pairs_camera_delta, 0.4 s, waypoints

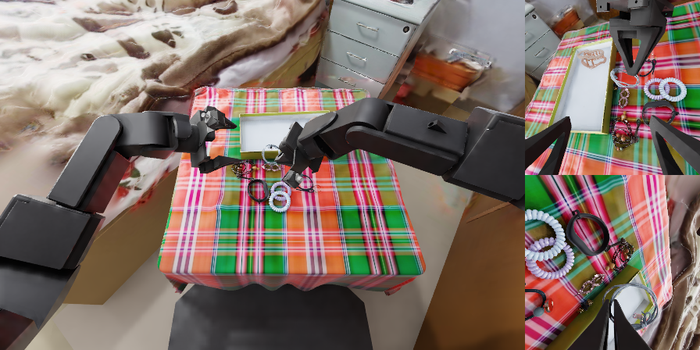R 42 -39 564, -58 23 78, -71 -62 -35, 4. L -65 -70 523, 78 1 62, 15 97 -20, 79. Base. Camera 568, 0 -50 -86

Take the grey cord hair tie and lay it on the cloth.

R: position x=-11 y=-3 z=-3 rotation rx=+5.1 ry=-4.5 rz=-5.3 grip=-4 | L: position x=+17 y=+1 z=+3 rotation rx=+2.1 ry=+2.5 rz=+7.2 grip=-5 | base forward=+0 left=+0 turn_left=+0.0
